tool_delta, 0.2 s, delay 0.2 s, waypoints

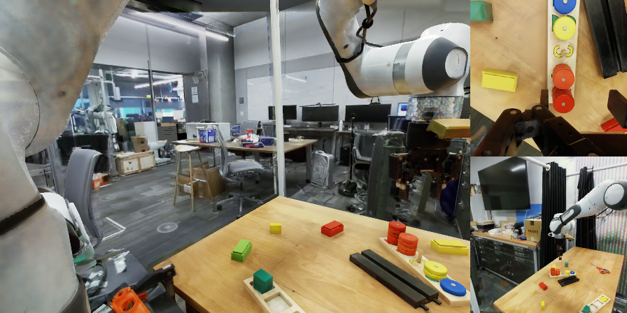R 406 204 496, -1 100 0, -100 -1 0, 62. Camera 366, -1 20 98, 100 3 0

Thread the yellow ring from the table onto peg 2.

done
